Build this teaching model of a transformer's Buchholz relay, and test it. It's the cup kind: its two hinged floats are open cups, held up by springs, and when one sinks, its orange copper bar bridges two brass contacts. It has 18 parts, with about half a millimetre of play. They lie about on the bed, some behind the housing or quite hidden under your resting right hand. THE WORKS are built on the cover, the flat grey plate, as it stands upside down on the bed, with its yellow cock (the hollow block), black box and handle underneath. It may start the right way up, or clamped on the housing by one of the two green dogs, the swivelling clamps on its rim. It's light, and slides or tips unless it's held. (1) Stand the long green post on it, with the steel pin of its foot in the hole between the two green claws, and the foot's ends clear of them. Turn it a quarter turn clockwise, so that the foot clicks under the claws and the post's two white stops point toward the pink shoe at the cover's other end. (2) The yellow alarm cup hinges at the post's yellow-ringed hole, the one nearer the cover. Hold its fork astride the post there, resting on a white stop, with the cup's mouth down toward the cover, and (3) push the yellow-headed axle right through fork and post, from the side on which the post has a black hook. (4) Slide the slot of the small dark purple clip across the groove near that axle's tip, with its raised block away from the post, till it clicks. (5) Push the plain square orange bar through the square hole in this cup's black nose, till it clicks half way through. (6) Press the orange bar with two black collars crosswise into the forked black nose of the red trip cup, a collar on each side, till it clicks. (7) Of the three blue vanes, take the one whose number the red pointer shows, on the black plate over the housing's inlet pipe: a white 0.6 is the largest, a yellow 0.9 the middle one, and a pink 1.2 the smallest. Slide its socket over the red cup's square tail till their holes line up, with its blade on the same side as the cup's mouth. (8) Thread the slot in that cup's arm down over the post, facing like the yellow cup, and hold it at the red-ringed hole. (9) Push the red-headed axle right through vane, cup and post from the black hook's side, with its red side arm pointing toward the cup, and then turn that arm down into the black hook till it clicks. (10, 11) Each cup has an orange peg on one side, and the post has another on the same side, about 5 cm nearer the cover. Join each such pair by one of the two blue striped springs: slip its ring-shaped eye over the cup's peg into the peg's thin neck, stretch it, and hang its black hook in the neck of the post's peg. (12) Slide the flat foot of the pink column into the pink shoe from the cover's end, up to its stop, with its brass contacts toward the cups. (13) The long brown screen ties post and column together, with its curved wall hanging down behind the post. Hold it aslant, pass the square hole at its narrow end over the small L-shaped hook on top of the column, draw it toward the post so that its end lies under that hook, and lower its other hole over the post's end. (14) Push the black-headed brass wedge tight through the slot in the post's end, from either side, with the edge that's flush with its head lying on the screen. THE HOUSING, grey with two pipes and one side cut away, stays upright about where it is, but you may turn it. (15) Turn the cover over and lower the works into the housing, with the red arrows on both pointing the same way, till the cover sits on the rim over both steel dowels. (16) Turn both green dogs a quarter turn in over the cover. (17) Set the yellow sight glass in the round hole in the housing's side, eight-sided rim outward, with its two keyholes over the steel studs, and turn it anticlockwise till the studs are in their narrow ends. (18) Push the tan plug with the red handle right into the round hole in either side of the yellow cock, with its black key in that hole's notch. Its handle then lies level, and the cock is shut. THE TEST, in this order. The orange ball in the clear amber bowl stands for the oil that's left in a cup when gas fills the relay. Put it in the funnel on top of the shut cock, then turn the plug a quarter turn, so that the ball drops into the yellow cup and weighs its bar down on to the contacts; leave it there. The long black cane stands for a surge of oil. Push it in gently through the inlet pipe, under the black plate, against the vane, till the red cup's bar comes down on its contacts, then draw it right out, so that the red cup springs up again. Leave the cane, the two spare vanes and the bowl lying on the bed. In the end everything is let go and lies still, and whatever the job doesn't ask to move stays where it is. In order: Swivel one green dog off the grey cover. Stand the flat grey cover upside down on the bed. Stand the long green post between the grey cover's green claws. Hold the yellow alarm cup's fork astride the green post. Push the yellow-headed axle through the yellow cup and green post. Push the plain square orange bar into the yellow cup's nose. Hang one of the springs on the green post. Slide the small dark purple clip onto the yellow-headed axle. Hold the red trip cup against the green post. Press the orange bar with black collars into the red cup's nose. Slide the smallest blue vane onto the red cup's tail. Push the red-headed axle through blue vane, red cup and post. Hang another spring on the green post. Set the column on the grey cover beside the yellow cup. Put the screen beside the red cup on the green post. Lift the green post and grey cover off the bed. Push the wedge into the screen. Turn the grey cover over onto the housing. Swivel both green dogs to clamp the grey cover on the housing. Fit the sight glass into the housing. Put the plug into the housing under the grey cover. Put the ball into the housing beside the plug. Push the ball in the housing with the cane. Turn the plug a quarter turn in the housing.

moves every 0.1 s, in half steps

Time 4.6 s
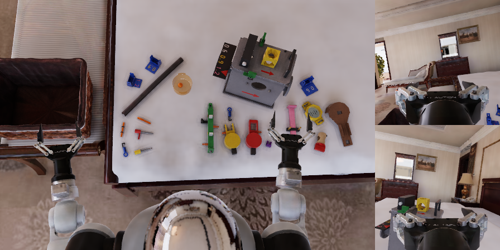C572 R589747343512497599599490488101e573748180 L405745334481495598597513520101e429738172

R495488527489502504500
R490476553477504509500
R484452554485502507500e558536568
R485454558485502507460e565542589
R480472565475502509460
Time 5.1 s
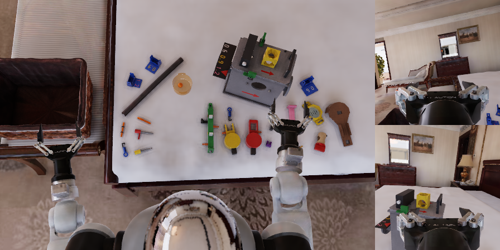C572 R588746352515516597599494485093e581755191 L405745334481495598597513520101e429738172

R483462556485502507460
R485460560487504507460e600510625
R487478566478504511462e699450661
R485478558482500502474
R490484561478502500489e649416654
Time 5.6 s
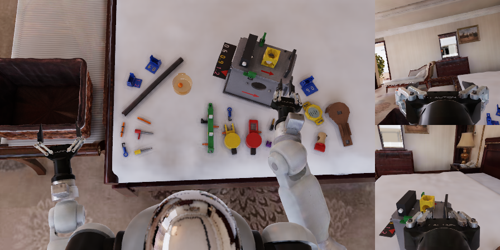C572 R584742367516538591598502482025e607754226 L405745334481495598597513520101e429738172

R487488570472502503500e616410673
R497478558484502499500
R498476562486504501500
R487500566473504509500e524438632
R498484560483504505500e523438604
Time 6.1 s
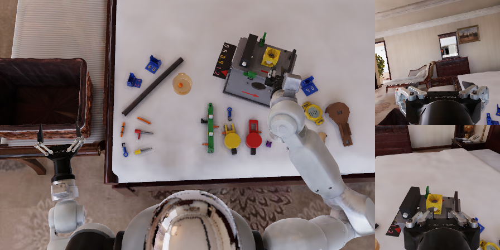C572 R580742381515558580598503479024e621739258 L405745334481495598597513520101e429738172

R504482562484506503500
R490504565475506509500
R493496558483504507500e496448582
R495496558483504505500e493444577
R494510562475506507500
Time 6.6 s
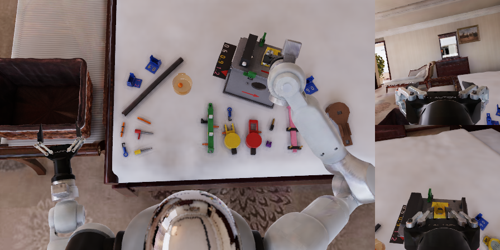C572 R579743393514571569597505475024e620728277 L405745334481495598597513520101e429738172

R495504556481506506500
R495508556481506508500e485440566
R493518556477504509500e487428566
R499510557481506506500
R499510545484504503500
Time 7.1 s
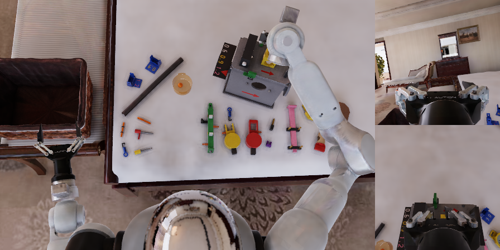C572 R576748408510585552595508470024e614714296 L405745334481495598597513520101e429738172

R496514533486502503500e487444537
R502510528490502502500
R503506524492504502500
R499508516494502501500
R499508515494500501500e495464515
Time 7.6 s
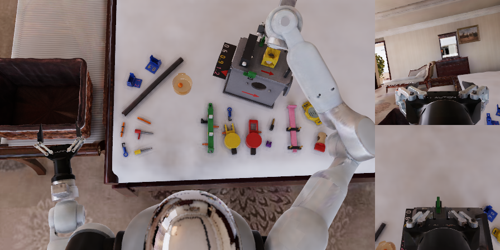C572 R575751413508589545594507468024e611705302 L405745334481495598597513520101e429738172

R498508513494502501500e495462515
R503504516494502501500
R499504515
R502502510496502501500
R499502504e499478506
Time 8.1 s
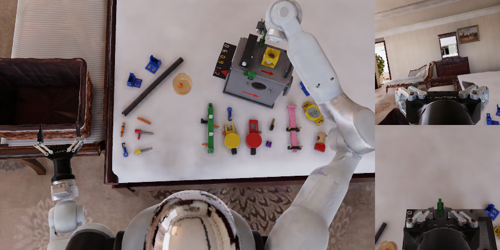C572 R574752416507591541594508466024e609699305 L405745334481495598597513520101e429738172

Re502482502
R504498501
R506500501
R504500499
hold
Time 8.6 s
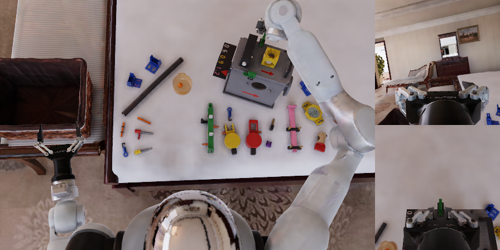C572 R575752416508591541594507466024e609697305 L405745334481495598597513520101e429738172

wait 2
R505512505
R506526509
R508536509
R502534508e502480502
R501524506500500502500e506468501
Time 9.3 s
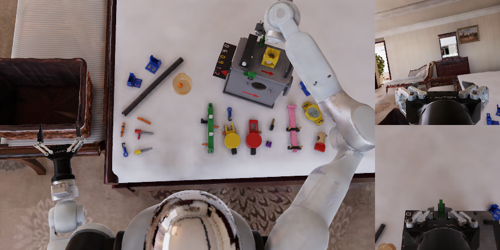C572 R575758418506591541594509466024e609697306 L405745334481495598597513520101e429738172

R511512506
R511512506
R505514507
R501516506e495480505
R499518504e495474507
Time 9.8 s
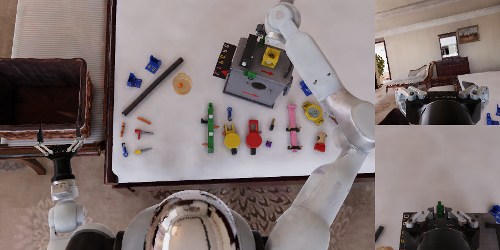C572 R576761420506591542594509466024e610693306 L405745334481495598597513520101e429738172

R503510505
R501504504500500498483
R496502503500500500483
R498500502500500500488
hold
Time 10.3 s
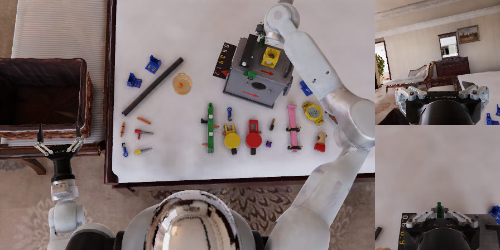C572 R576762420507591541594509466009e609692307 L405745334481495598597513520101e429738172

hold
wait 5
R500500500499514506500
R500500500498528513500
R500500500497532517500
R500500500497532517500
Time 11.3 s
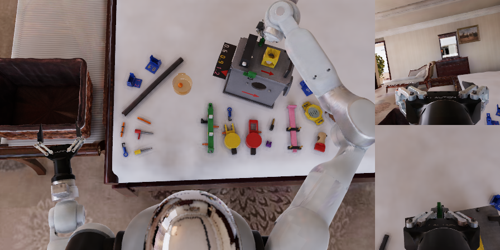C572 R577762420506592539585516449010e607692308 L405745334481495598597513520101e429738172

R500500502497534515500
R500500502497534515491
R500502500497534515490
R500502500497534517490
R500502500497534515490e487528505
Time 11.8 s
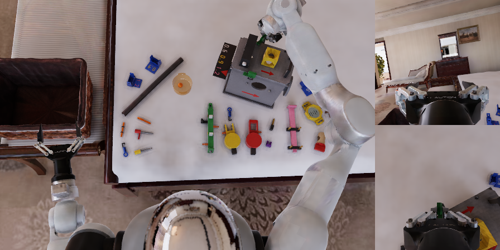C572 R577762420505594535563524426011e605694309 L405745334481495598597513520101e429738172

R500502500497534515490e483532505
R498502500497534517490
R498502500497534515490
R498502500499534515490
R498502500501534514490e488524502
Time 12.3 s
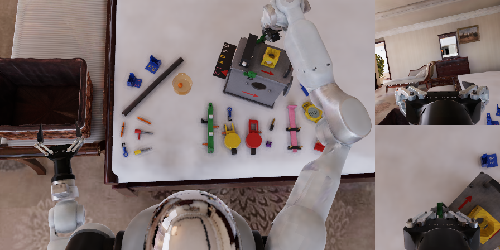C572 R577762420504595531534528410012e601698311 L405745334481495598597513520101e429738172

R498502500500534512490e488530500
R498502500500536512490
R498502500503536514490
R498502500502534512490
R498502500502534512490
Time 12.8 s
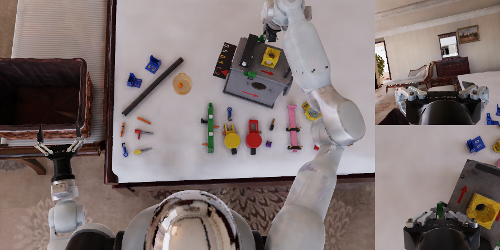C572 R578762420504595531500531405012e600703311 L405745334481495598597513520101e429738172

R498502500502534512490
R498502500502534512490e490520500
R498502502502534512490e488522500
R496502503502534512490
R498502502502534512490
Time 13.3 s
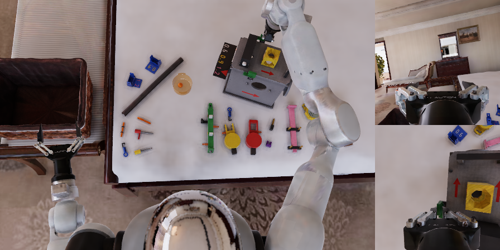C572 R578762420504595531468531411012e598706311 L405745334481495598597513520101e429738172

R498502502502520508490
R498502502
R498502502
R498502502
R498502502
hold
R498502502
R498502502
R498502502
R498502502
R498502502
R498502502
R498502502
R498502502500500500514
R498502502500500500511
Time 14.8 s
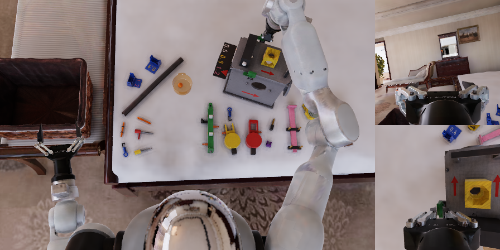C572 R578762420504595531462530413017e598706311 L405745334481495598597513520101e429738172

R498502500502500500509
hold
hold
hold
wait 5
R498474492
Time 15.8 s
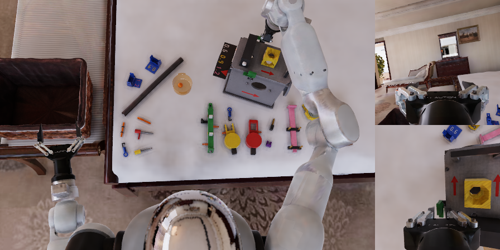C572 R578762419504595532462531413022e599706311 L405745334481495598597513520101e429738172

R497448484
R497438484501488494500
R498444482500478488500
R500456478499470484500
R504460479498466482500
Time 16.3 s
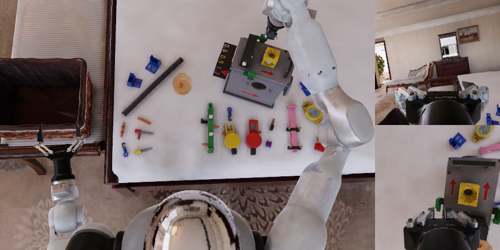C572 R577750415506595532479532408022e604699309 L405745334481495598597513520101e429738172

R506468476498466482540
R504472477500466482540
R503478475500464482531
R501482473498464482512
R501484475498466482500
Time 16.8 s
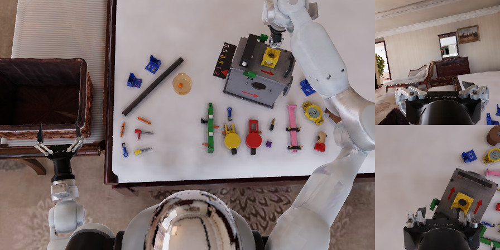C572 R578744409510593534513533406062e610692305 L405745334481495598597513520101e429738172

R501486475498466482500
R501490475498464482500
R501492475498464482500
R501494475498466482500
R501496475498466482500
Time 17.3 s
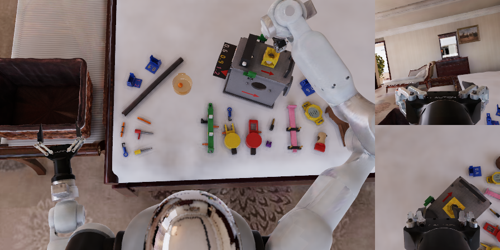C572 R577742403514592537546528415063e616689301 L405745334481495598597513520101e429738172

R503500475498466482500
R501502475500464482500
R501506475500464482500
R501508473498466482500
R501512473498466482500
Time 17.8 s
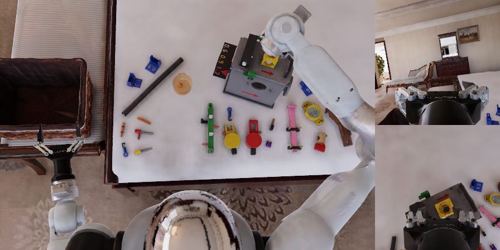C572 R578743398516589542573518434063e621688296 L405745334481495598597513520101e429738172

R501516475498464482500e522480475
R501520475499466484500e522478475
R504516477499472484500
R503514483498480488500
R500514488498484492500
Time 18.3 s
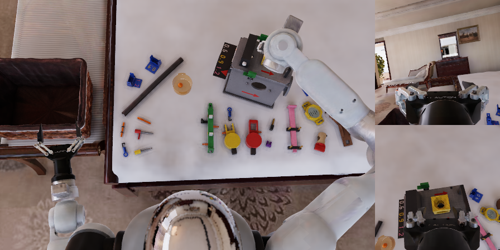C572 R577746393516588545588508454063e625686291 L405745334481495598597513520101e429738172

R502512489498486492500
R502516487498486492500e508480490
R500516488499486494500e508476490
R506512489498486492500
R503508493499492494500
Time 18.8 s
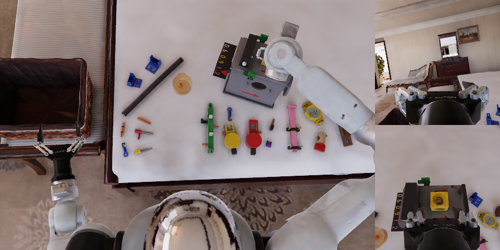C572 R578750391515587547593503464063e627683289 L405745334481495598597513520101e429738172

R501504496
hold
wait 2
R507516515
R511528526
R508528521
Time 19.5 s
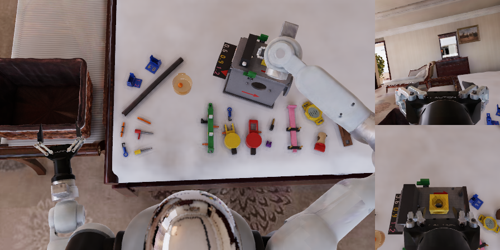C572 R579752393516587547594502465063e626684290 L405745334481495598597513520101e429738172

R505524515
R503522518e494492509
R505524515e494490509
R504512509
R502510508
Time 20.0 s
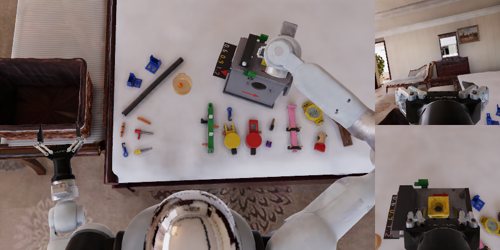C572 R580757397516587547594502465063e625683291 L405745334481495598597513520101e429738172

R500512508
R502516508
R501514506
R501514506e495492505
R500514508e495490505
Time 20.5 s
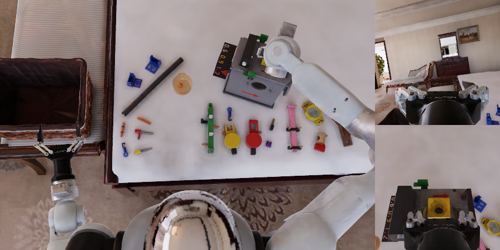C572 R581760398516587547594502465063e624683292 L405745334481495598597513520101e429738172

R501508506500498500460
R498502502500498500460
R500500500500500500460
R500500500500500500460
R500500500500500500460
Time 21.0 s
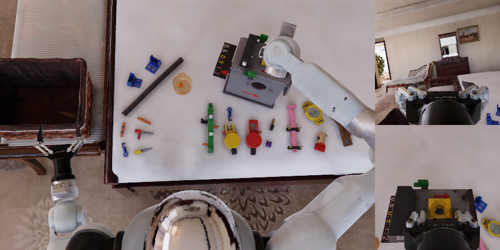C572 R581761399515587547594502466048e624683293 L405745334481495598597513520101e429738172

R500500500500500500460
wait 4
R500490500
R500478500
R500466500
R500460500
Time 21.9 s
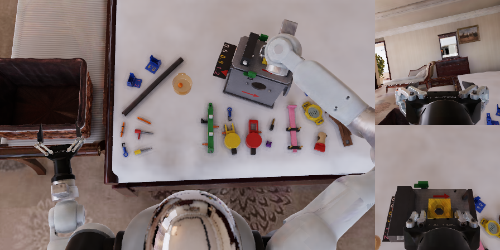C572 R581757398516587546594501466048e624681292 L405745334481495598597513520101e429738172

R498448502
R499438504
R497454507
R499478504
hold
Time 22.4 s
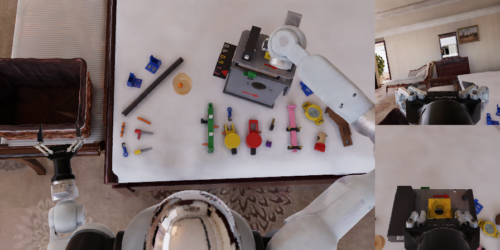C572 R581748399516587547594502466048e624678292 L405745334481495598597513520101e429738172

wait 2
R517484523512500487490 L528498509495514497500
R536472546522498477490 L556494517493528493500
R520484531515498485490 L541492512495522497500
R520486531515498485490 L541494512494522499477e446476507
R532476547522498477490 L556496517491528496477e433474513
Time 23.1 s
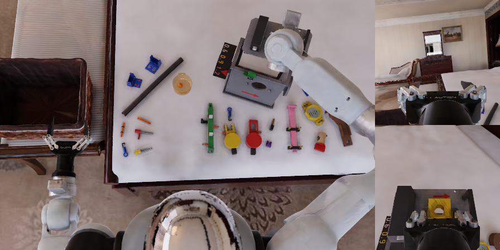C572 R588742408528575560594492466048e624678292 L416744338500501600600509500090e419734174

R520488531515498485490 L543494512493520497483
R518486529515498485490 L545494511493522497500
R531472543524498477490 L560494517491530494500
R531462543528498474490 L570490523491536496500
R525460536528498476490 L570488523493536495500
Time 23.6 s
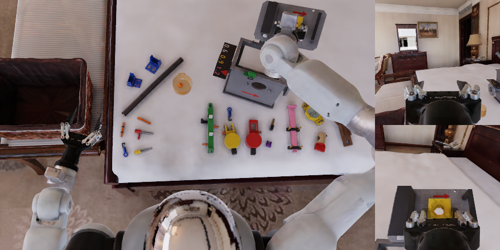C572 R596733418540554574591481464048e623679293 L431742341526508596596503474079e405731180

R518452531528498476490 L566490524491534494500
R516450527528498474490 L566490524491534494500
R513446526528498474490 L568488523493536495500
R512448522528498476490 L568492523491536496500
R509444515528500474490 L568492523491534494500
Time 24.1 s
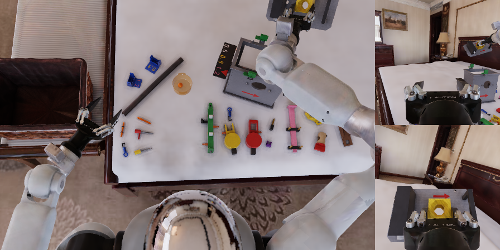C572 R601718424548522585586471459048e622679294 L448740346555513582583493445079e389730197

R507444507528500474490 L568490523491534494500
R498440500528498474490 L570492523491536494500
R497440495528498474490 L568490525493536495500
R491440494528498474490e500522502 L566492526491534496500
R490442492528498474490e500526502 L566492526491534494500
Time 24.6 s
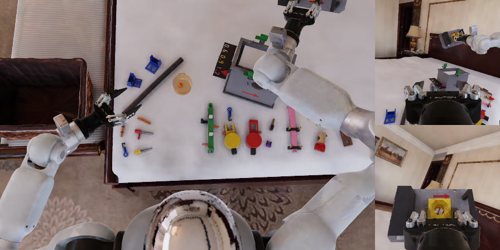C572 R600700424548487587579463451048e622681295 L466738350579515559561482423079e378728222

R490448482526500475490 L566490526491536494500
R489446474528500474490 L567490528491536494500
R477448468525498473490 L567486530493534493500
R471452465525498473490e505530495 L569486529492534491500
R468452463525498473490e507538493 L569484529492534491500
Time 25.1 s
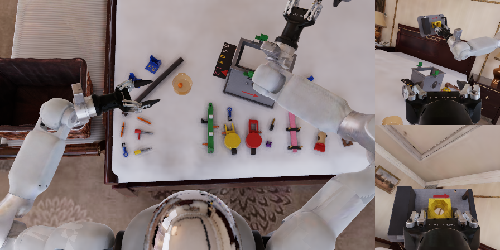C572 R594685416539455580570458442048e622685295 L483737355595514529532471410079e382735250

R478460460524500475490 L567484532493532493500
R471464457523500473490 L567484530493532493500
R462470452523500471490e510558480 L567486528490534492500
R480492471513500483490e510558480 L541492522495520495500e530488578
R484498471511502486490 L539492523495518497500e527478574
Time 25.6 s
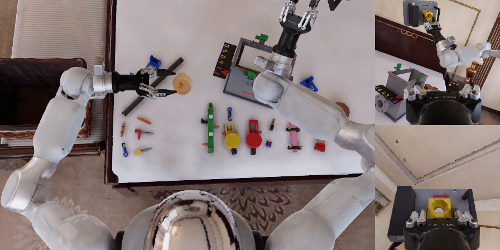C572 R586676406526433570561455435048e624695291 L497734360600509503506464407079e393738275

R467482456518502476490 L551494519493526495500
R475490466513500481490 L544494518493520495500
R477494468511500484490 L519498515498508498500
R460484455518500476490e506534480 L499500506e488476513
R473492467513500483490e504534481 Le481474508
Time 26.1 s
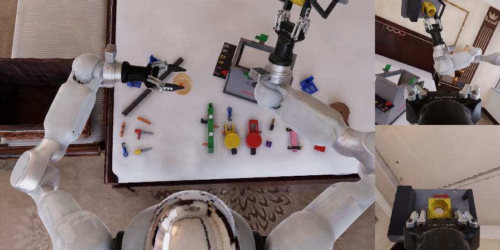C572 R577672395511420559553454428048e625702288 L503733362599506491494461408079e398735286

R473506469511500482490 L498504500
R459506457513500475490
R465510466510500480490e505528483
R465514466510500480490e504534479 Le488482502
R459516459512502477490 Le486480503
